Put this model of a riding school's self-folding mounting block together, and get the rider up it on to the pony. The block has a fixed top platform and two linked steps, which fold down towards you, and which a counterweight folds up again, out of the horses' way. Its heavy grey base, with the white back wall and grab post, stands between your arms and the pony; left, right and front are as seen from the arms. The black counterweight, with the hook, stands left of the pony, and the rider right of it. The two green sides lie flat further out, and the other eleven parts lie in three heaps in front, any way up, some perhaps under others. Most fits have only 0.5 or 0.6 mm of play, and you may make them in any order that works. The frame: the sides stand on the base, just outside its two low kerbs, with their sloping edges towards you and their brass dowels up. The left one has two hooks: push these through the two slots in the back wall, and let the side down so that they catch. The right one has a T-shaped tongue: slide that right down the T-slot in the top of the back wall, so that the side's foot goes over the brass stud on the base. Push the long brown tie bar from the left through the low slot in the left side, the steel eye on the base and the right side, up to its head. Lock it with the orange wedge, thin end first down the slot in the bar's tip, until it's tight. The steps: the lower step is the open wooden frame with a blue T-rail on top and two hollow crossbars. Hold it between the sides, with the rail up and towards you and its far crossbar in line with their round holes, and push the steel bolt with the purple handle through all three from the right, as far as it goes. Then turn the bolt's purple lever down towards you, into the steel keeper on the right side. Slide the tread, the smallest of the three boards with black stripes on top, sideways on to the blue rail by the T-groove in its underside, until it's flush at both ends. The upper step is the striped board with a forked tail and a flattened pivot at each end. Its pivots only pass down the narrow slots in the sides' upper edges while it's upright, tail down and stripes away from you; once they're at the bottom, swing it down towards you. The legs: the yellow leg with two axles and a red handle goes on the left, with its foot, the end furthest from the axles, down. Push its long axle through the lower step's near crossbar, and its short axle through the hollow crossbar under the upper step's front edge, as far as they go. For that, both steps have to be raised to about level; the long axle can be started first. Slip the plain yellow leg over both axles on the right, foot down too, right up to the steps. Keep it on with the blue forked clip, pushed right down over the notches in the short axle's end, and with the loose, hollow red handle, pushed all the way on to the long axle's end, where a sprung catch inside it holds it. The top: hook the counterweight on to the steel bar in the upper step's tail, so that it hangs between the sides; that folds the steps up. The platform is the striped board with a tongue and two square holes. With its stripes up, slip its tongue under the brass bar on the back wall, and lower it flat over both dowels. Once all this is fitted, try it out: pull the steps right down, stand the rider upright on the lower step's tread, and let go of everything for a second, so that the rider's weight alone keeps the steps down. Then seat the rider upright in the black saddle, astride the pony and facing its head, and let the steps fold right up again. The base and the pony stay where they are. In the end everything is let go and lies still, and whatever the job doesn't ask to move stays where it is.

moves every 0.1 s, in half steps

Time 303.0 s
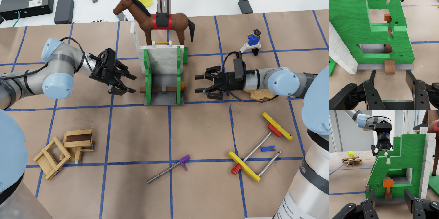C565 R523678359401516504504501600055 L466680360571571498499499400056

L432454465486476515500
L392428439478460526500
L354406408470444536500
L322392373463428544500
